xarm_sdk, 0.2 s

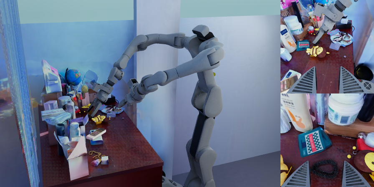R 752 -164 37, 61 7 -79, 12 -99 1, 76. L 590 130 181, 21 -74 -64, -97 -23 -6, 54. Camera 1048 1688 853, -32 -88 -34, -94 34 0
right.set_servo_cartesian([751.8, -163.6, 36.6, 179.4, -37.8, 7.3])
right.set_gripper_position(541)
left.set_servo_cartesian([590.3, 130.4, 181.2, -175.0, -49.9, -80.7])
left.set_gripper_position(385)

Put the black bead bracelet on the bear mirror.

right.set_servo_cartesian([751.8, -159.1, 20.3, 180.1, -37.7, 6.7])
right.set_gripper_position(557)
left.set_servo_cartesian([590.3, 130.2, 181.4, -174.9, -49.9, -80.7])
left.set_gripper_position(387)
